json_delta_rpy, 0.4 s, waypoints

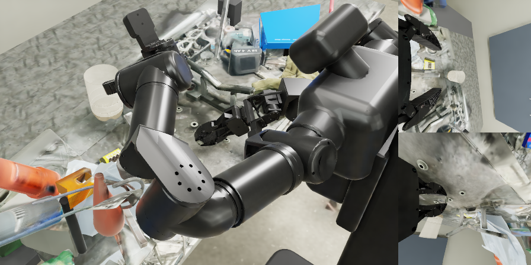R 389 22 46, 64 53 -56, 37 43 83, 24. L 474 217 360, 80 -14 -59, -17 -99 0, 105. Camera -197 774 1005, 44 -56 -70, -78 -62 0

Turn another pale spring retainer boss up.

{"right": {"position": {"x": -3.2, "y": 2.9, "z": 1.6}, "rotation": {"roll": 28.3, "pitch": 33.5, "yaw": -21.7}, "grip": 0.11}}
